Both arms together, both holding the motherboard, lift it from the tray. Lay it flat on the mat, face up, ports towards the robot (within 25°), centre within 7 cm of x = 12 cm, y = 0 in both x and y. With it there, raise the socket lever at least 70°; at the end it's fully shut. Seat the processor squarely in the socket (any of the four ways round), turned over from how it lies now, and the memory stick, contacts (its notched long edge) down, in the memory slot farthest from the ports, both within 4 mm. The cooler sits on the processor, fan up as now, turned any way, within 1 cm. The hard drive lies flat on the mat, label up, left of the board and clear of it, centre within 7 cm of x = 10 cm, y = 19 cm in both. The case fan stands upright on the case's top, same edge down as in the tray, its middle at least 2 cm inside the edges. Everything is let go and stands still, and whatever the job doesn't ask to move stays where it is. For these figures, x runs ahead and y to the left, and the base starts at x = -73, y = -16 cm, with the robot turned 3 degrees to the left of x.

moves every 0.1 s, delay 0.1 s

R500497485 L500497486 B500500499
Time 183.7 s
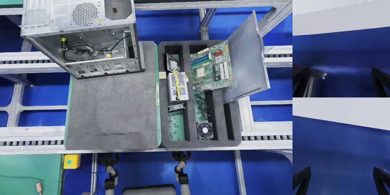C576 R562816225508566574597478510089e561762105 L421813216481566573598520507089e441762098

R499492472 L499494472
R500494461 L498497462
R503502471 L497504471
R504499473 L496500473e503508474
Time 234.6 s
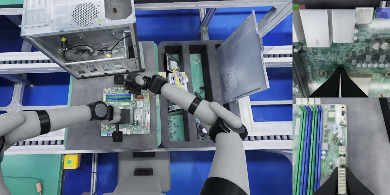C576 R466690308438579499499500600010e557617252 L464692269501600500400501499002e413574241

L500486505
L501484507
L501484511
L501484513
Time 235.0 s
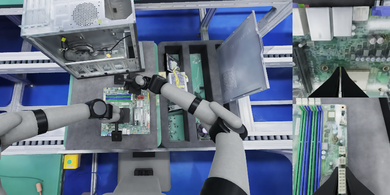C576 R466690308438579499499500600010e557617252 L464688269501600498400501500002e413573240

L501484515
L501484517
L501485519
L501486520
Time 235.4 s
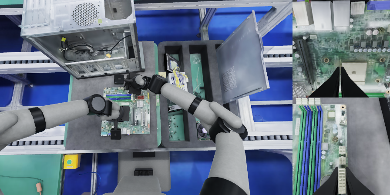C576 R466690308438579499499500600010e557617252 L464685271501600496400501501002e414571240

L500487522503498501500
L500489522503498501500
L500490521504499501500
R499500498 L499492521504499501500
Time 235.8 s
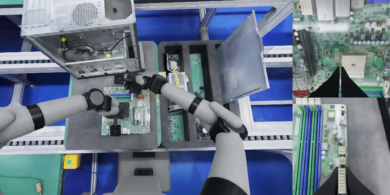C576 R466690309439579500499499600010e557617252 L464682274502600495400502500002e414571240

R499500498 L499493522504499501500
R499500498 L499494522504498501500
L499496521504498502500
L498498514503498502500
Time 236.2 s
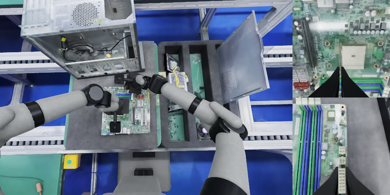C576 R466690309439579500499499600010e557617252 L464680279501600497400501500002e415571240

L499499507
L499500505
L498500505
L499500505
L499500504
L499500505
L499500505
L499499507
L499499510
L498498512
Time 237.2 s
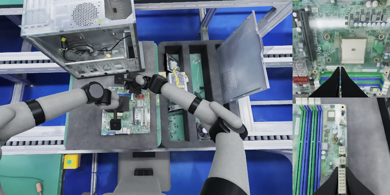C576 R466690309439579500499499600010e557617252 L464680281501600497400501499002e416571241

L499499509
L499499506
L499499504
L499499504
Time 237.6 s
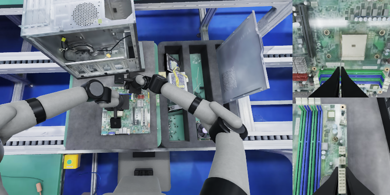C576 R466690309439579500499499600010e557617252 L464680282501600498400501499002e416571241

L499499504
L499499504
L499499504
L499499503
L499499503
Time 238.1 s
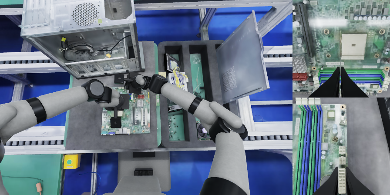C576 R466690309439579500499499600010e557617252 L464680283500600498400500499002e416571242

L499499502
L499499502
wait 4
R500500499500499500514 L499499500501500500512
R500500499499499500513 L499499500500500500512
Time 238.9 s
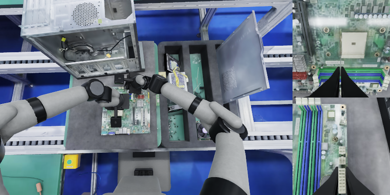C576 R466690308438579500499499600011e557617252 L464680284500600499400500498006e416571242

R500500500500500500511 L501500497499501500508
R501499503 L501500496
R502498504 L501500496
R502498504 L501500497
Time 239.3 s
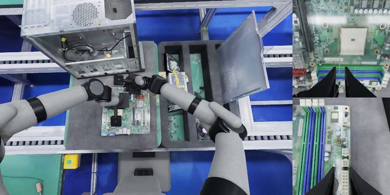C576 R466690307438579498497501600021e557617252 L464680284500600500400500497013e416571242

R502498504 L501500497
R516482504501500498500 L500479497498499499500
R530466503501498495500 L499457497497496498500
R538467506502496488540 L497460504496489497540
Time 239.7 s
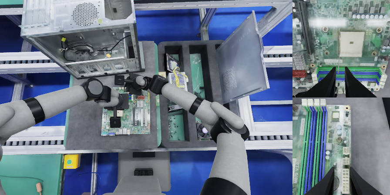C576 R471686306441580496496502600022e558613252 L464673282501600496400501496013e415569240

R532473508504494485540 L495477506494484497540
R525478503503492484530 L492491500491482497526
R525478502502493483511 L491492500490482497507
R532479507503495482500 L492492501490482496500
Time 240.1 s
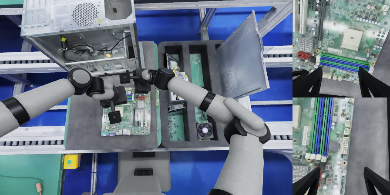C576 R483679307460592493488502599065e561600252 L463666283508599487404504473053e413565236

R534480510504495483500 L493491502491482496500
R522487508503498490500 L495494502495489498500
R522494510502501492500 L496495503496491498500
R531500513501503490500 L496494502495488498500
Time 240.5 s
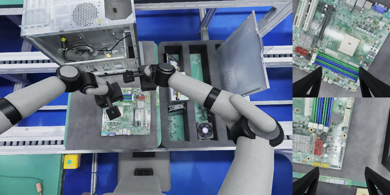C576 R492675309476597495483501598065e560592251 L461663282515597478409504458053e411566235

R537502515501504489500 L494493504495486498500
R535500518503504490500 L494493504494487498500
R535500516503504491500 L494493504494487498500
R536502515502505491500 L494494503494487498500
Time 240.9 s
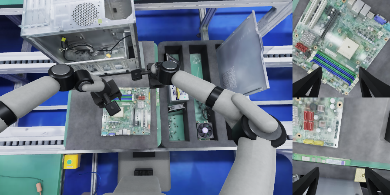C576 R506678314490599497487501599065e560591251 L460660283522594474418503443053e409566233

R532507520502505491500 L495493502492485497500e489505495
R526512524502504492500 L495493503491483496500e489506495
R512508516501502496500 L496496501494488497500
R498512513 L499499500492490496500
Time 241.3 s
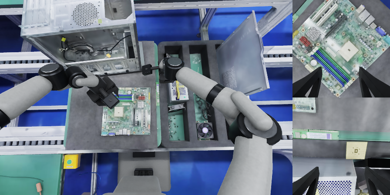C576 R519683321501600499495501600065e557593253 L459657284531590470430501429053e407568232

R496514519 L501498501490489494500
R495510516 L498500502492491495500
R495502507 L499499503491490495500
R495495505 L503498503489487493500
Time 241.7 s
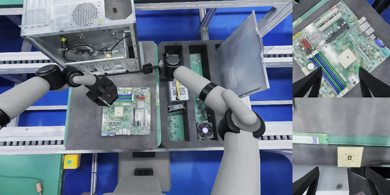C576 R517689325501600499494501600065e554597255 L461657283542583463438496421053e405571233

R498492506 L503499503487486492500
R499493505 L501499502486486492500
R499493505 L501498503487486491500
R500495503 L501498502487486491500
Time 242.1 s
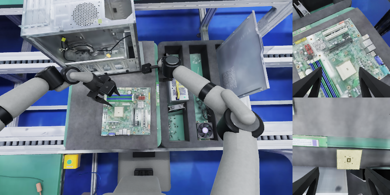C576 R517688325500600499494501600065e554597255 L463656284559569459453489413053e403575234

R500497502 L501499503486486492500
R500498502 L502499503486486492500
R500498501 L502499503487486492500
L501499502487486492500
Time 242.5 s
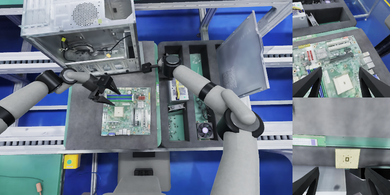C576 R517688326500600499494501600065e554597255 L465655285574553460467477408053e401579234

L502498502486486492500
L503497503486487491500
L504497502487487491500
L503498501487487491500
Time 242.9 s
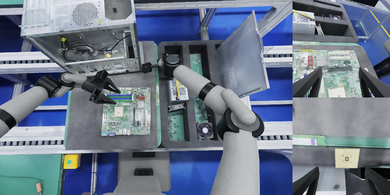C576 R517688326500600499494501600065e554597255 L466654286587537467481464409053e399582233

L503499501486487491500
L503499503486486492500
L504498503487486492500
L503498503487486491500e490510492
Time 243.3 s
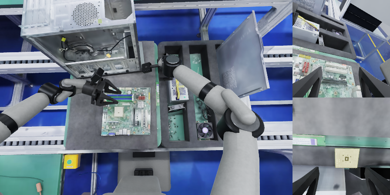C576 R517688326500600499494501600065e554597255 L468652287596520478491449414053e397585231

L503499502486487491500e490511492
L502501501485487492500
L502500502486486492500
L503499503487486492500
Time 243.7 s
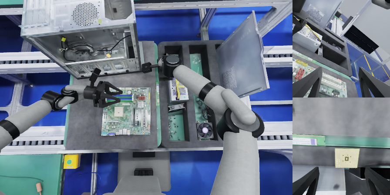C576 R517688326500600499494501600065e554597255 L470651289600504494499436424053e394588228

L501501501491492495500
L499503498496498499500
L498502498
L498501499
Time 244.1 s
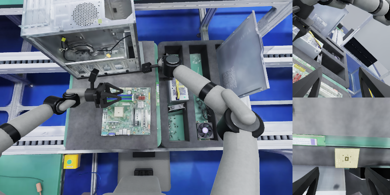C576 R517688326500600499494501600065e554597255 L470651289600500501500431428053e393589227

L499501499
L499502499
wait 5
R500502500
R500505501
R498506500
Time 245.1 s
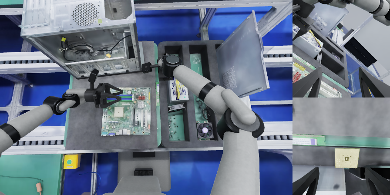C576 R517688326500600500494500600065e554597255 L470651289600500501501430428053e393589227

R498507501500499500500
R498508501
R498507501
R498507501
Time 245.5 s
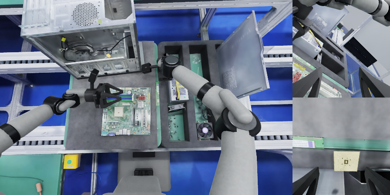C576 R517690326501600499493501600065e553599256 L470651289600500501501430428053e393589227

R498507501500499501500
R498507501
R499507501
R498507501
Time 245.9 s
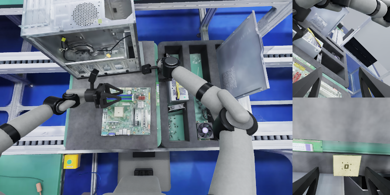C576 R517693326501600499493501600065e552600256 L470651289600500501501430428053e393589227

R498506501
R498506500
R499506501
R499507501
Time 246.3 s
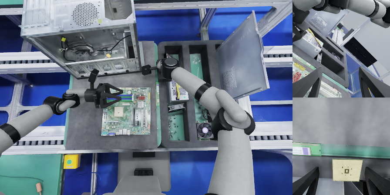C576 R517695326500600499492501600065e552602256 L470651289600500501501430428053e393589227

R499507501
R499508499
R500500500
hold
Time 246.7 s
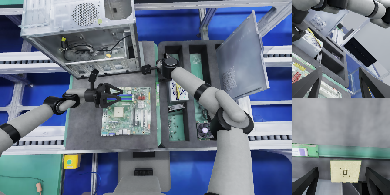C576 R517695327500600499493501600067e551602256 L470651289600500501501430428053e393589227

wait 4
R499501500500500500495
R499500500500500500495
R500501500500500500492
R500500500500500500492
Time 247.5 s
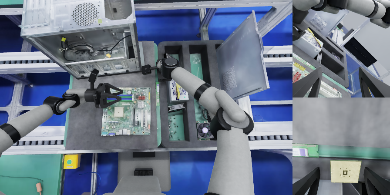C576 R516695327500600499492501600060e551602256 L470651289600500501501430428053e393589227

R500500500500500500492
R500501500500500500492
R500500500500500500492
R501500500500500500492
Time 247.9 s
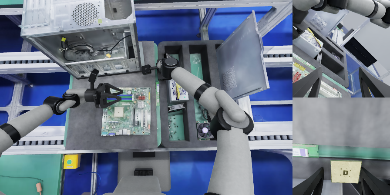C576 R516695327500600499492501600048e551602256 L470651289600500501501430428053e393589227

R501500500500500500492
R501500500500500500492
R501500500500500500492
R500500500500500500492
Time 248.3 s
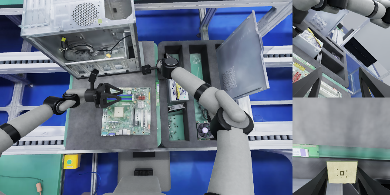C576 R516695327500600499492501600040e551602256 L470651289600500501501430428053e393589227

R500500500500500500495
R501500501501500500495
R501500501500501500506
hold
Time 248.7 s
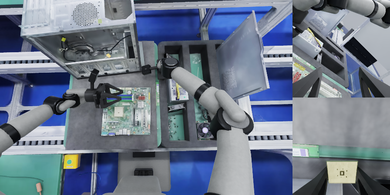C576 R516695327500600499492501600039e552601256 L470651289600500501501430428053e393589227

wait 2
R501492500 L501499500
R501483500 L502499499
R502472492
R503464484 L503499499
R504467482 L503498500
R505470481502499502500 L503498499
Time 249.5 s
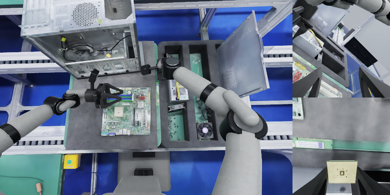C576 R516685322499600499492501600039e557595253 L470652289600501501501430429053e393589227

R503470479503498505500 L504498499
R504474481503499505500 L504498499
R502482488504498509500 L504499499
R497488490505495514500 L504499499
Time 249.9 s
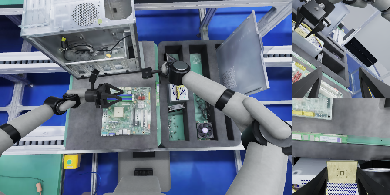C576 R515675315489599504488494599039e567588246 L471652289600501502502430429053e393589227

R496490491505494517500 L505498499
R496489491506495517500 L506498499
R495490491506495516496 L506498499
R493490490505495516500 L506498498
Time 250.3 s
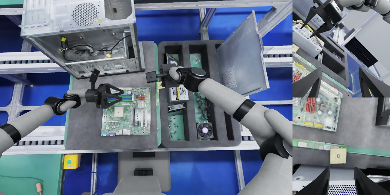C576 R512672311464593510482482597033e574588239 L471652289600501502502430429053e393589227

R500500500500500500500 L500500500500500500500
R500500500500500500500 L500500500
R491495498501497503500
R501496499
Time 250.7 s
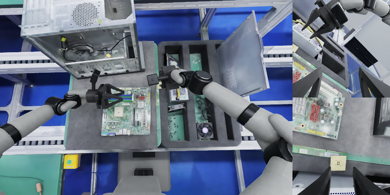C576 R510672311458590511480479596031e577589237 L471652289600501502502430429053e393590227

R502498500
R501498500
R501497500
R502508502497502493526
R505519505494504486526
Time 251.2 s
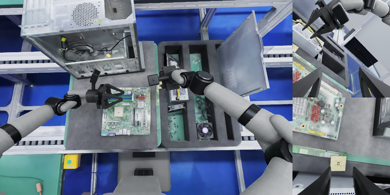C576 R512673310461592510482481597042e576590238 L471652289600501502502430429053e393590227

R498513503496502490515
R498512501497501491500
R504515502496502488500
R502516502495502489500
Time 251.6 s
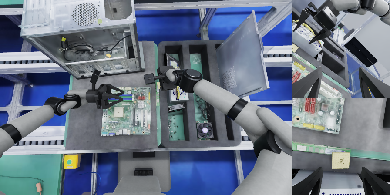C576 R513680312477597506483490598055e571591243 L472652289600501502502430429053e393590227

R499508500497501494500
R501506502499501494500
R504508501498501493500
R503508501497501494500
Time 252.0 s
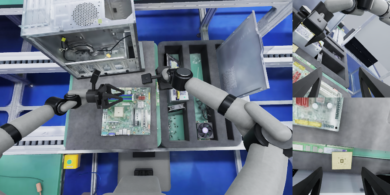C576 R513683313485599503485494599055e567593247 L472652289600501501502430429053e393590227

R501507500498501494500
R502507501498501494500
R502507500497501494500
R502506501498501495500
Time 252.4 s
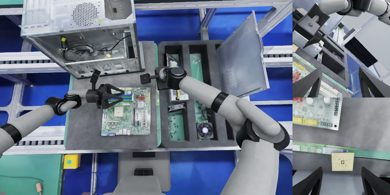C576 R513686313492600500486498599055e564594249 L472652289600501501502430429053e393590227

R501503499499500497500
R502501499
R503501499
R503501499
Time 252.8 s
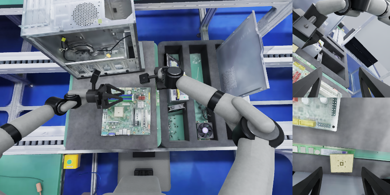C576 R513687314493600500486499599055e562595250 L472652289600501501502430429053e393590227

R503501498
R502500498
R502500499
hold
hold
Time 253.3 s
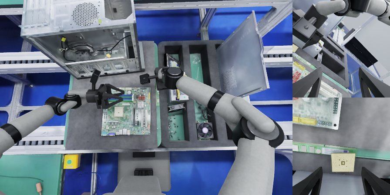C576 R513687313494600500486500599055e562595250 L472652289600501501502430429053e393590227

hold
R501502501
R501505501
R501505500
R500506500
R500508500
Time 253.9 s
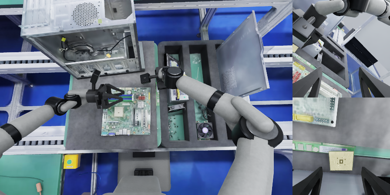C576 R514688314495600500487499599055e562595250 L472652289600501501502430429053e393590227

R499508500
R498507500
R498507501
R498507501
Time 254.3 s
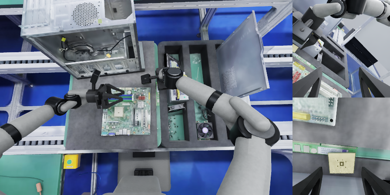C576 R515691314496600499487500599055e561597251 L472652289600501501502430429053e393590227

R498506500
R497506500
R497506501
R497507500
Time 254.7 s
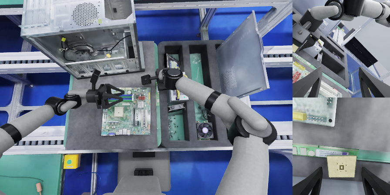C576 R515694314496600499487500599055e561598251 L472652289600501501502430429053e393590227

R497506501
R498506501
R497506501
R500500500500500500500
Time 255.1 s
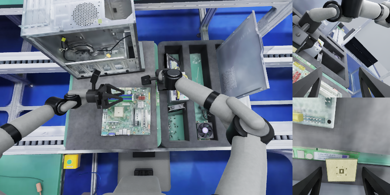C576 R515695314496600499487500599057e560599251 L472652289600501501502430429053e393590227

hold
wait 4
R499500500500500500495
R499500500500500500495
R499500500500500500492
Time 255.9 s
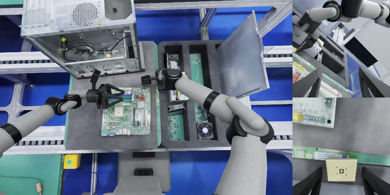C576 R515695314496600499487501599053e560599251 L472652289600501501502430429053e393590228

R499500501501500500492
R499500501501500500492
R500500501500500500492
R500500501500500500492
